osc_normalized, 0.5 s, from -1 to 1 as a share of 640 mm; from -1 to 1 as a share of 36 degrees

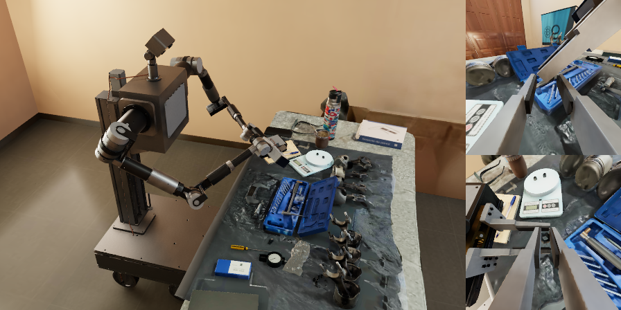R 641 144 127, 38 60 -70, 73 -66 -18, 10. L 637 153 111, 72 -67 -17, -68 -73 0, 25. Base. Head 0 43. Camera 857 -1541 1304, -22 79 -56, 96 27 0

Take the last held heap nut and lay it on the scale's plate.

[-0.001, -0.001, -0.004, -0.002, 0.007, 0.006, 0.86, 0.000, 0.000, 0.000, 0.000, 0.000, 0.000, 0.47, 0.000, 0.000, 0.000, 0.000, 0.000]
